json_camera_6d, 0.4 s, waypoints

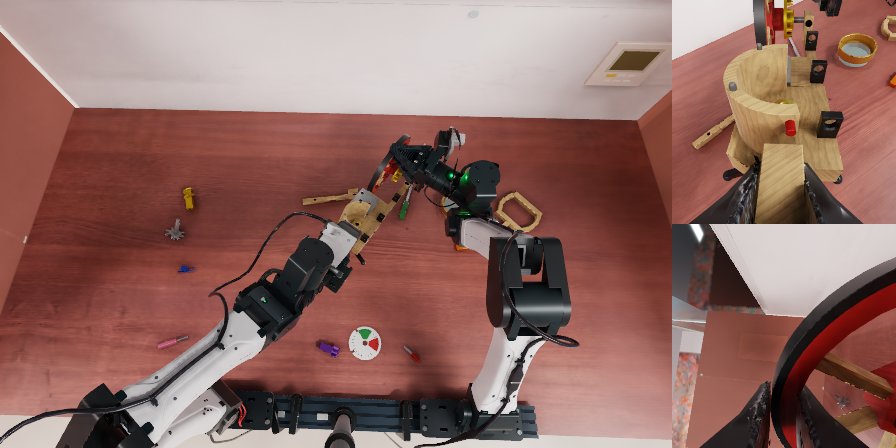R 123 -153 839, -84 -53 14, -3 31 95, 14. L 10 37 788, 45 -44 78, 80 58 -13, 20. Camera 934, -1 -38 -93
{"right": {"position": [0.123, -0.153, 0.839], "rotation": [0.549, -0.789, 0.274, -0.032, 0.308, 0.951], "gripper": 0.014}, "left": {"position": [0.010, 0.037, 0.788], "rotation": [0.396, -0.687, -0.609, 0.802, 0.581, -0.135], "gripper": 0.020}}

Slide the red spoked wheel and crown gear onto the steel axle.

{"right": {"position": [0.102, -0.164, 0.844], "rotation": [0.512, -0.808, 0.292, -0.046, 0.313, 0.949], "gripper": 0.000}, "left": {"position": [0.010, 0.037, 0.792], "rotation": [0.399, -0.694, -0.600, 0.805, 0.578, -0.134], "gripper": 0.000}}
